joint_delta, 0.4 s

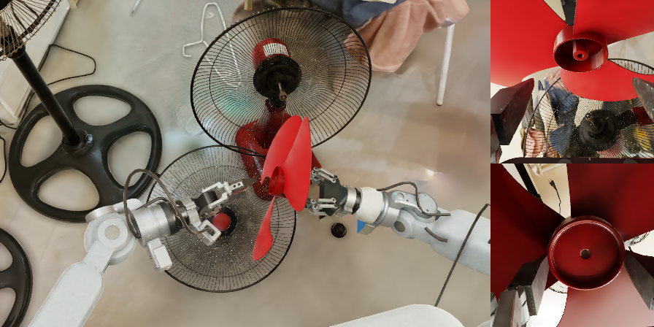R joints -36 29 -35 96 -101 -32 42, 441 -67 464, 41 88 25, -90 35 25, 64. L joints 26 -28 24 -105 43 -39 -4, 445 17 483, 21 -96 -21, 10 23 -97, 84. Camera 81 118 1433, 40 -10 -91, -25 -97 0

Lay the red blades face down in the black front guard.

R483505524497494507506458 L497499507494500505500501
